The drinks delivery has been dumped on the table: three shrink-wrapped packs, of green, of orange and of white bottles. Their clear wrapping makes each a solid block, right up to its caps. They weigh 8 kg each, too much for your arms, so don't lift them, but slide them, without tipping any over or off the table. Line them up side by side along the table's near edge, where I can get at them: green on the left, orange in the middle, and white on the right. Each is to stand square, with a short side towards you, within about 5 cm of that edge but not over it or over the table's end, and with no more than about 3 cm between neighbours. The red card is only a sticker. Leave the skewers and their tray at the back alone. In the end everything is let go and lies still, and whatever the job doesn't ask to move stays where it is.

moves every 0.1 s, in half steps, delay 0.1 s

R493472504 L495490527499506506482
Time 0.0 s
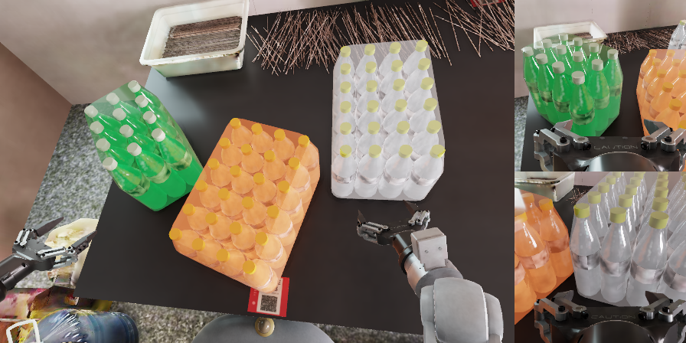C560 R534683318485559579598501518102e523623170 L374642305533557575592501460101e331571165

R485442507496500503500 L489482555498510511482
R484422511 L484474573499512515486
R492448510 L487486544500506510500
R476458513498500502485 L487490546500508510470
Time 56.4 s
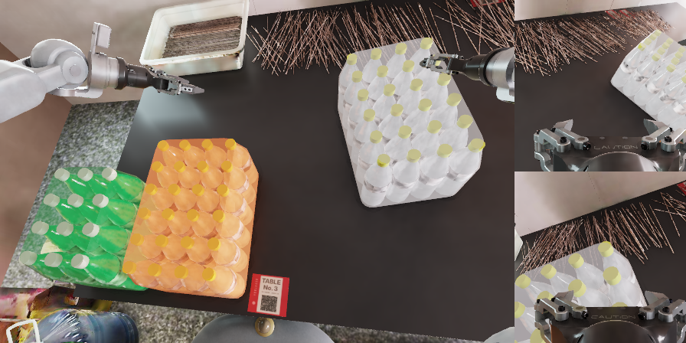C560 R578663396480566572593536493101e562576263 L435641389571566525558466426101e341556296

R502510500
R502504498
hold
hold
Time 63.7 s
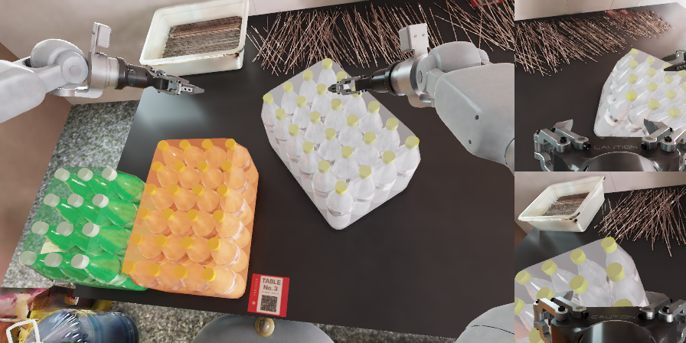C560 R522665393450565557587536535103e559572269 L435641389571566525558466426101e341556296

R419500474494486511500
R423504475494486509500
R426506476494488509500
R426508476494488509500
R426510476494488511500
R426510476494488511500
R426510476494488509500
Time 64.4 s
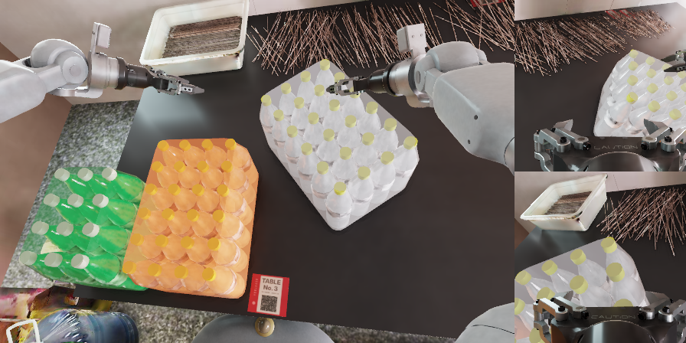C560 R520665392449565556586536536103e559572269 L435641389571566525558466426101e341556296

R426508476494488509500
R426508476494488509500
R443504483495490507500 L529510504
R461500490497492507500 L557520509
R477496497497494505500 L577526505
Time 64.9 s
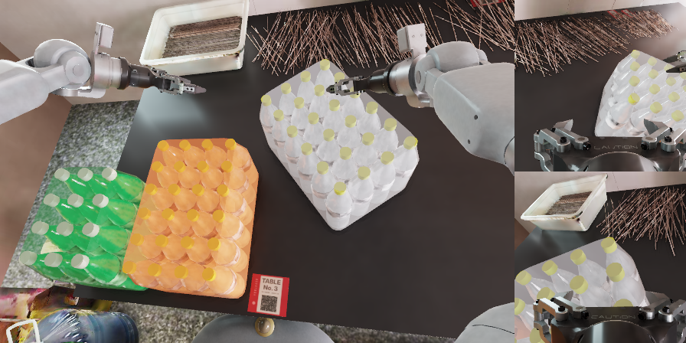C560 R520665392449565556586536536103e559572269 L438642390571566526559466426101e343556297

R477496499497494505500 L544514507
R493494504500498502500 L542514508e537498521
R511490512502500500500 L556518513e550500526
R526486517504502497500 L573528505500504500500
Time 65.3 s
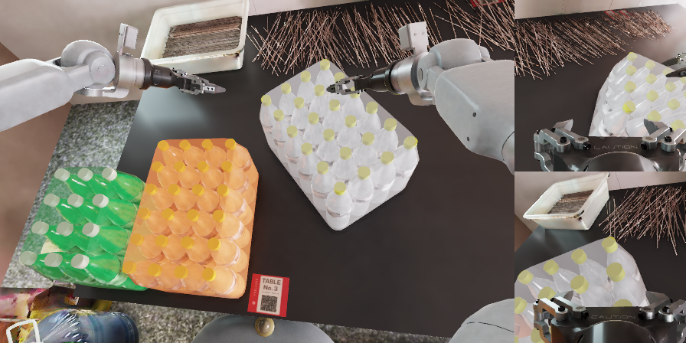C560 R520664392447565555585537537102e558572270 L449646392571566526558466426101e351558302

R526490515 L542520506
R518470498503498495486 L538518508
R514446487505492493486 L554518513
R518428486507490493490 L575526507
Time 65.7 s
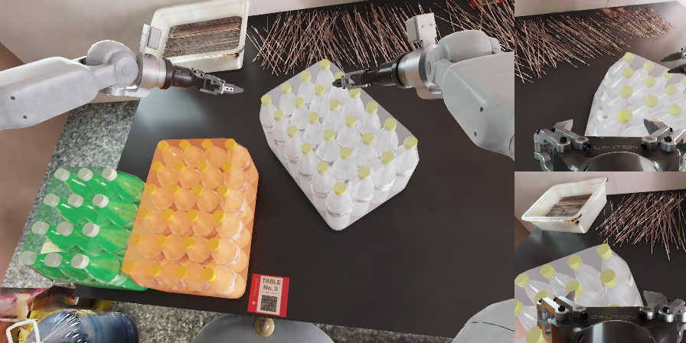C560 R525660393449565556586534539094e559570269 L459650393571566525557466426101e359561306

R506456489503494495500 L546516507e546500515
R510474482507490493463 L543514510e548498515
R517480472510484490463 L551520512
R531472471512482487472 L571528508
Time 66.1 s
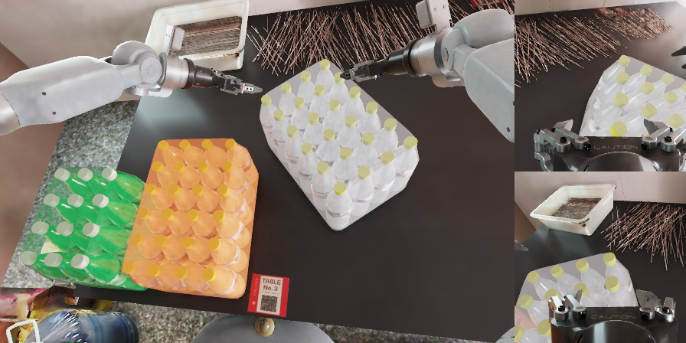C560 R529650390448565556584525548061e564564264 L472655395572565525557465426101e371563309

R517482482507490493490 L542518506
R520488478509486492461 L539512510
R530490465513478485463 L552518516
R533492473510486488473 L552518504
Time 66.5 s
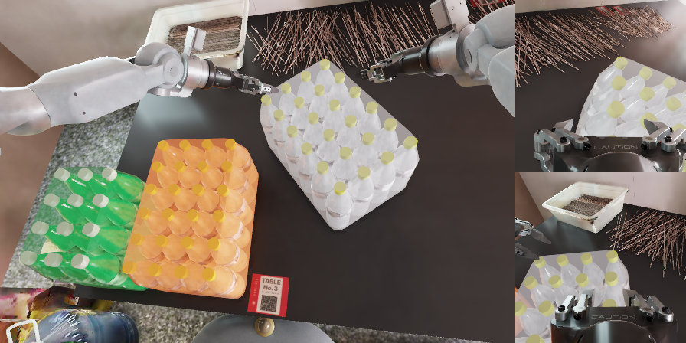C560 R533647385447565554580516558033e567561261 L480658396571566525557466426101e380567311

R529494472510484490476 L540512504
R531498461515474485483 L533512514
R550502455518474480492e519502463 L531508502
R550500457518476480500e519504463 L510504500
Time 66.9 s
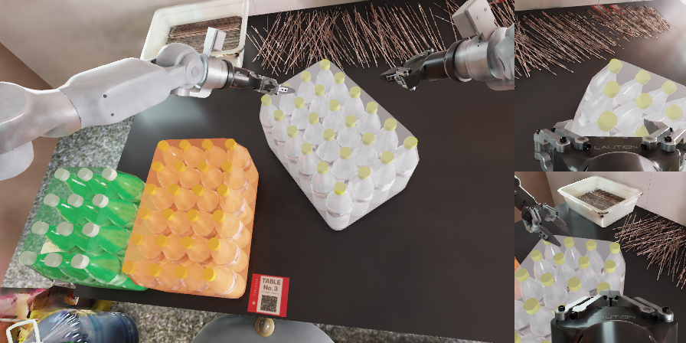C560 R541646378446566553571501571000e570559255 L489662397571566524557466425101e389571311

R543500459517476482500 L497498505
R542504457517474482500 L500498502
R544518456517474482500 Le509490502
R550528455516474480500 Le509490502
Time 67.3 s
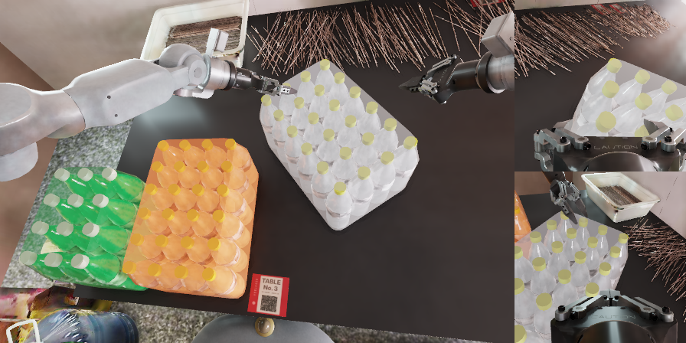C560 R550647370445566551554482582000e573559249 L490662397572565525557465426101e390572311

R544548458513478483500
R538558468512482487500
R531560471510486488500
R521556481506492491500
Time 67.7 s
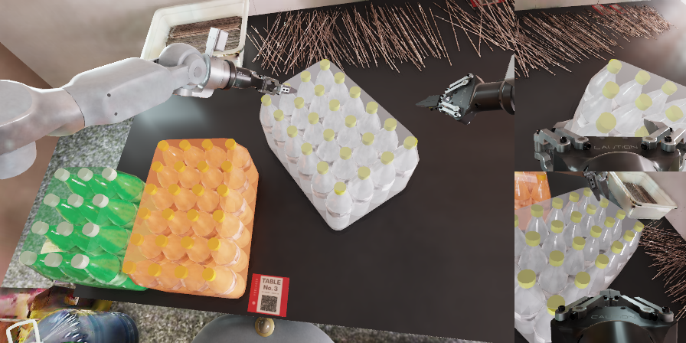C560 R558655362444567549538467587000e573562248 L490662397571566525557466426101e391571311

R512548489503496495500e493534506
R507544493502496498500e491536506
R505530497
R504520499502498498500
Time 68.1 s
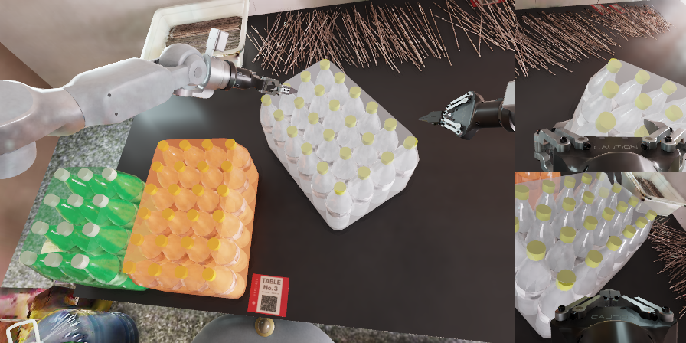C560 R561664360445567549533464587000e572567249 L490662397571566525557465426101e391571311

R502516502
R498516502
R500518500
R500516500
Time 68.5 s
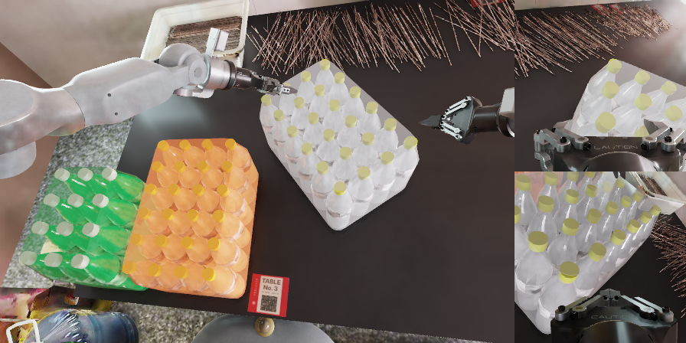C560 R561667360445568549532463587000e572569250 L490662397571566525557465426101e391570311

R500514500e496522501
R498514500e496524499
R498512502
R500508502
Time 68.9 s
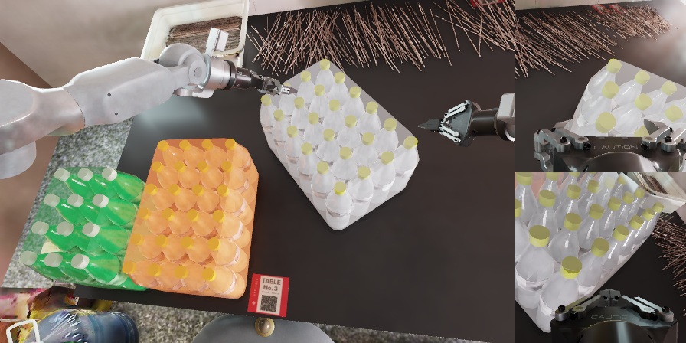C560 R561670359445568549532463587000e571572250 L490662397571566525557465426101e391570311

R498504502
hold
R496500503
hold
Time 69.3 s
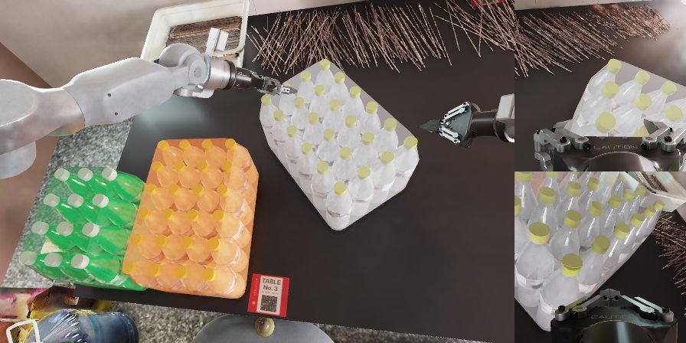C560 R561671359445568549532463587000e571573250 L490662397571566525557465426101e391570311

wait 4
R488502492500498502500 L506500491
R477508486 L512502481500500498500
R475512487498496502500 L525504470495504497500
R475514487496494503500 L530506467495506495500
R478514492498494502500 L532504469495506495500
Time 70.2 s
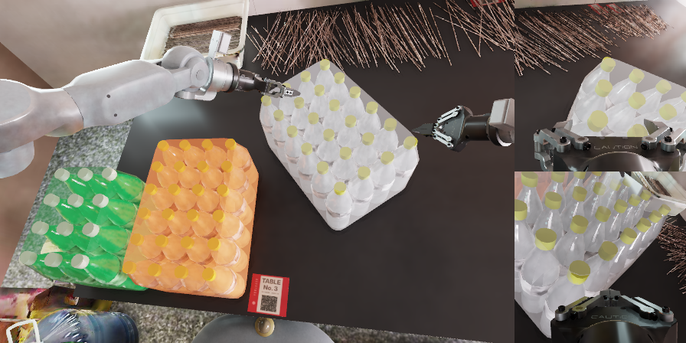C560 R558672358443567548531463588000e571573249 L492662395572565524556465425101e390570311

R478514492498494502500 L539502459493508493500
R474514485e502514487 L541502453493510493500
R471510477e507510476 L546500446493512493500
R467508468496498503500 L545504442493514493500
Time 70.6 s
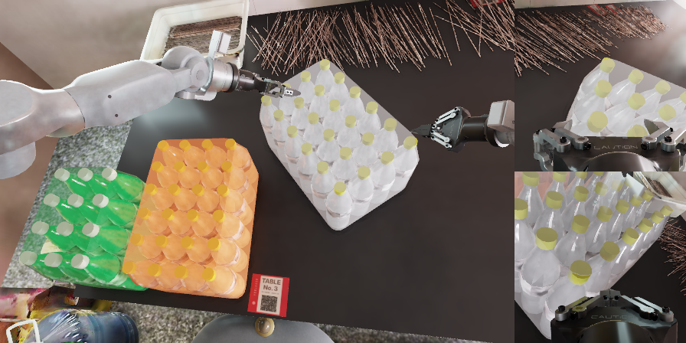C560 R557673358443567548531463588000e571574248 L492662394573564523556464425102e391571311

R464512463 L544508438493514493500
R461514457496498503500 L544506436493514495500
R457518452496500503500 L543510432493516495500
R451520443497498505500 L542514426491518496500
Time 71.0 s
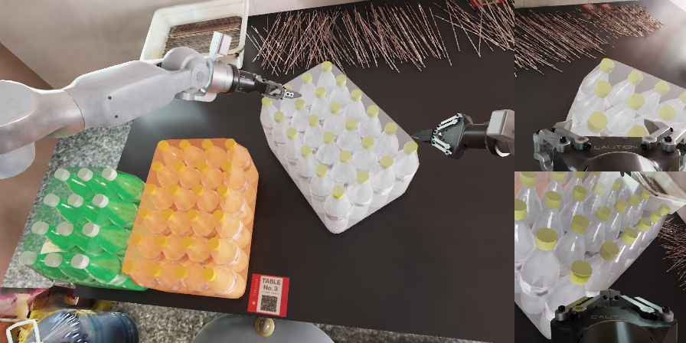C560 R557672354446566551535462586000e574573241 L493662393574564521553464423102e390570311

R446518438495498505500 L542516424491518496500
R444520434495498503500 L539518423491518496500
R439522433495498505500e512496451 L537516421491518496500
R439518433495498505500e510496451 L534514417491518496500
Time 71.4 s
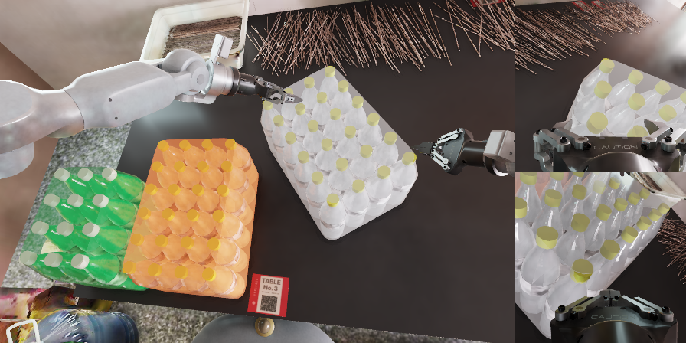C560 R556673346449566555540462583000e578569232 L494662389575563518549464420102e390570311

R437514433495498505500 L534516415489520498500
R436514436495498505500 L532516418489520498500
R434518438495498505500 L533518420489518498500
R432520438495498507500 L530516418491518498500
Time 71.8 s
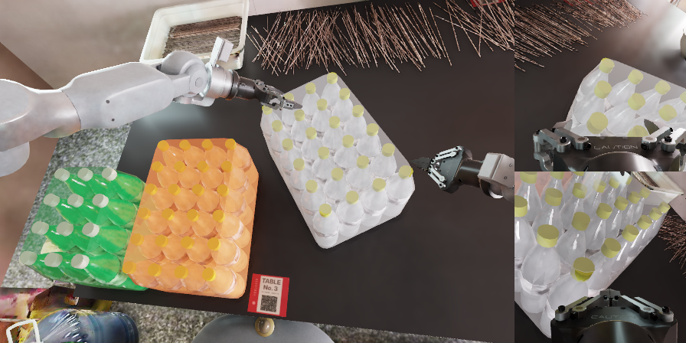C560 R553674338452566558545462581000e580566223 L494663385576564513544465417102e389569311

R431518433495498507500 L529512414491518496500
R430518427493498507500 L529510412489520496500
R424516420491498506500e503480463 L529510414489520496500
R423512414491498506500 L529514414489520496500
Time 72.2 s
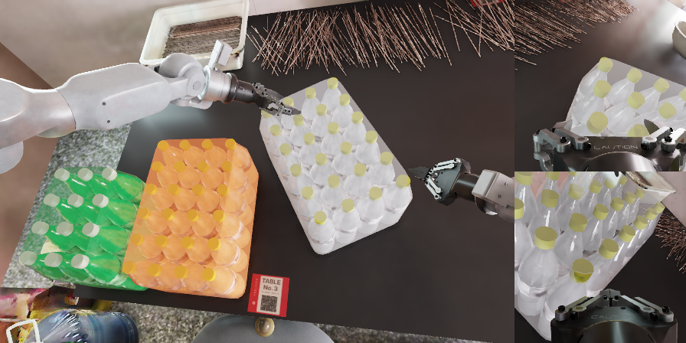C560 R551673332455565561550461577000e580563216 L493663380577564509539465415102e387568311

R420508416493500507500e502474459 L528518419489518498500
R422512410493500507500 L525520413489518498500
R427514431495498507500 L522518418489518498500
R428506437497500505500 L518514421491518498500
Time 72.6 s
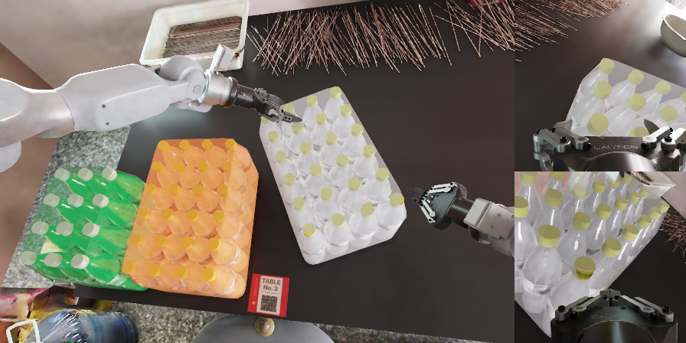C560 R547673322459566564555462574000e581558209 L494663375577563504533465413102e387568311

R425508425493500506500 L518516417489518498500
R410510420495500507500e499478474 L518520419489518498500
R411518414493498507500 L518522417489518498500
R397514417496500509500e498482482 L516524421490518500500
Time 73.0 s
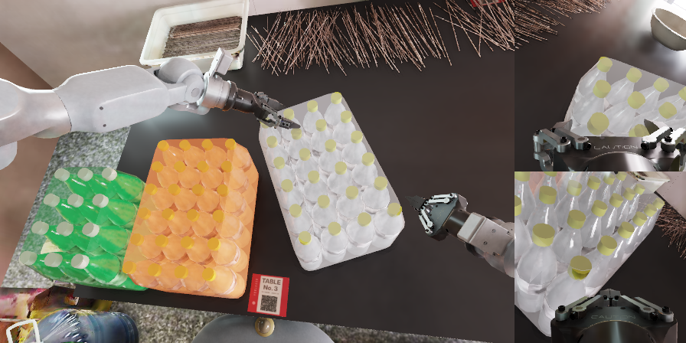C560 R546673318464565567559460570000e581555206 L493664371578563499528465411102e386567311

R401524406490498510500 L514522418490518500500
R380530394488496513500e499484484 L515520425490514500500
R400540400482492514500e498492492 L518522427488512500500
R500500500500500500500 L500500500500500500500
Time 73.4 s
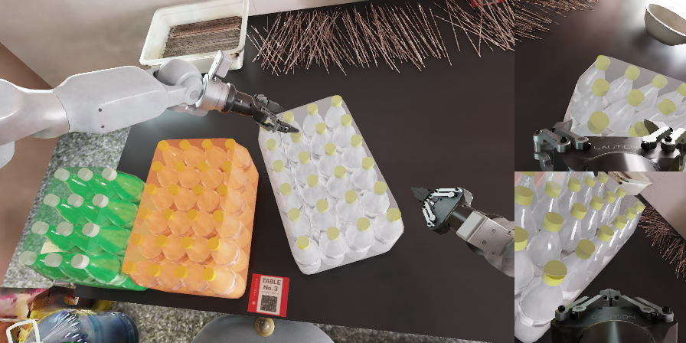C560 R547670319468563571561456566000e581554205 L492664368577563497525465409102e386567311

R500500500500500500500
R502490512
R477508476
R499502496
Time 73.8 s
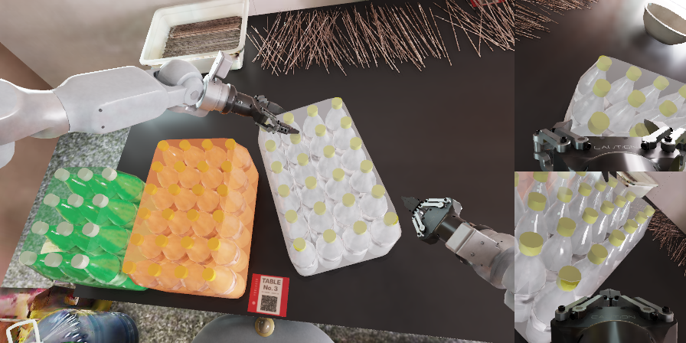C560 R544671316467563570562458567000e581554204 L493664368577563496524465410102e386567311

hold
hold
L505492503498492502500
R502502500 L507486507499484506500
R487506497492490502500 L516488487496492503500
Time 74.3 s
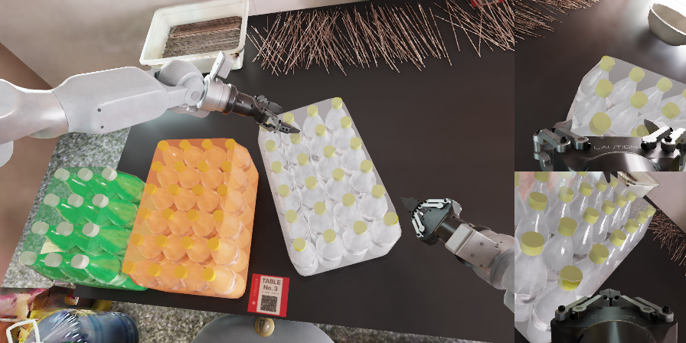C560 R544671316467563570561458567000e581554204 L493664369576565500529465411102e385566311

R472508493483478506500 L518496468494502499500
R474502501489484506500 L514504467493504497500
R470500504499492504500 L518504458491506498500
R466500493501494506500 L521506451491510498500
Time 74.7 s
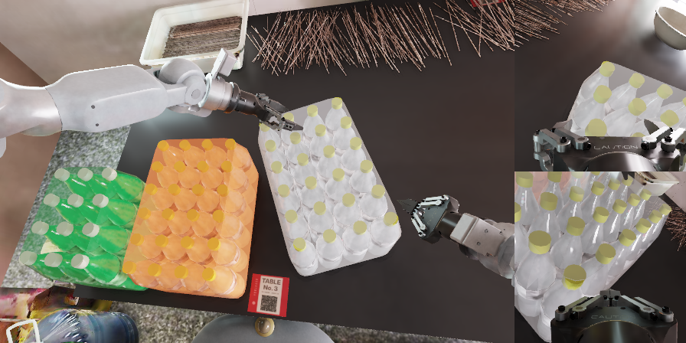C560 R542673315461568562556464575000e581554205 L494662368576565502531465412102e384564311

R460498486499496506500 L523510442489512498500
R454502477499498506500 L522512440489512496500
R449506472499500506500 L522516436491514498500
R437510464498500509500 L521514432491516498500
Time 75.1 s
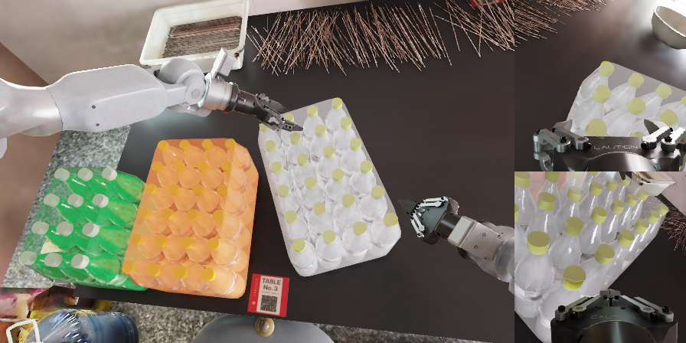C560 R542672315463567565558462572000e581554205 L494662368576565500530465411102e384564311

R426512456496498509500 L518512427489516498500
R420510449496496509500 L517510423489516498500
R418504447496496509500 L517514423489518498500
R420500449496498511500 L514512421489518498500
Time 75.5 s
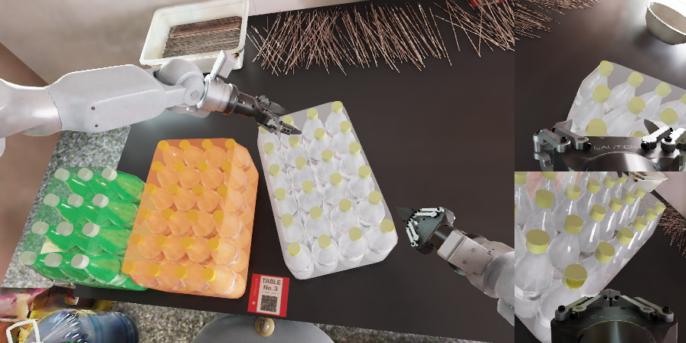C560 R540673311467567567561461569000e580552203 L494662365576565497526466410102e384564311

R423498453496498511500 L515516425489516498500
R426494456498498509500 L513514426489516498500
R426496460498500509500 L512516428490516500500
R425500462498500511500 L510518429490516500500
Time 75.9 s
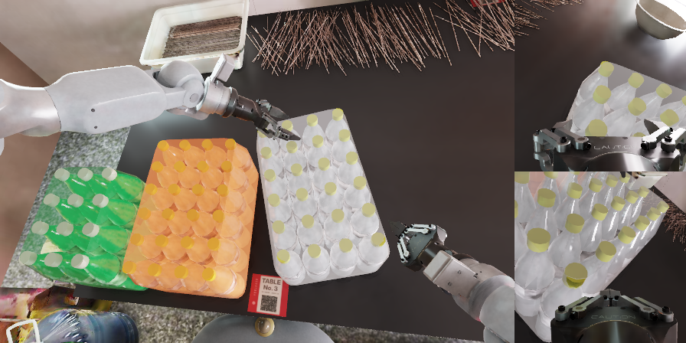C560 R535674304470567568565462566000e580550201 L493663361576564493521465409102e384564311

R425502462498500511500 L507518427490516500500e498512498
R424500458498498511500 L507516425490518500500e496512499
R421496451496498511500 L507514423489516498500
R420492449496500511500 L507514423487516498500
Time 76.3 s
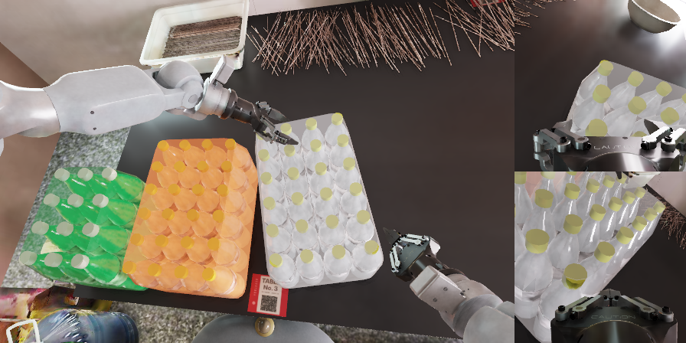C560 R532673300473566570568461562000e580549200 L492663359575565489516466407102e383564311

R408488439496502511500 L507516423488516500500
R407500437494500511500 L506520421488518500500
R385500430495502513500 L503518426490518500500
R396510432491500514500 L500516422488518500500
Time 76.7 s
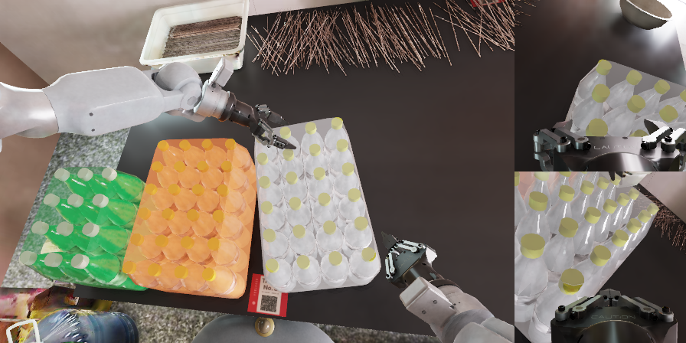C560 R532672298479565573571458557000e580548200 L491663356575564486511466407102e382564311

R384512422491500516500 L501520424488516500500
R389510437491496516500e503516516 L503516436490512502500
R404510438491496514500 L501514436490512502500
R384510430490494518500e503514514 L500512441492512502500
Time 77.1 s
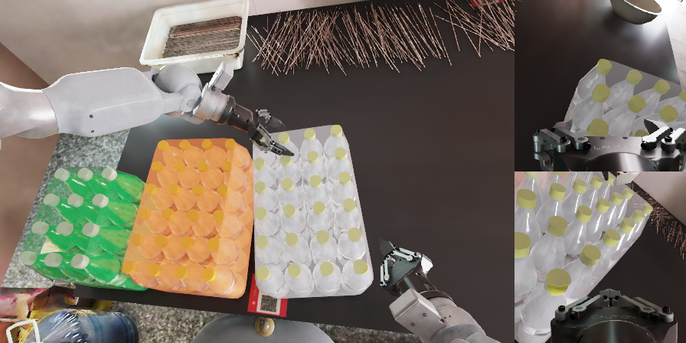C560 R528671294483564575573457553000e580548200 L491664352574564481507465407102e382564311

R407510444489494517500e502512512 L500514439490512500500
R363516422486492521500e504522518 L504518442490510500500
R500500500500500500500 L500500500500500500500
R500500500500500500500 L500500500
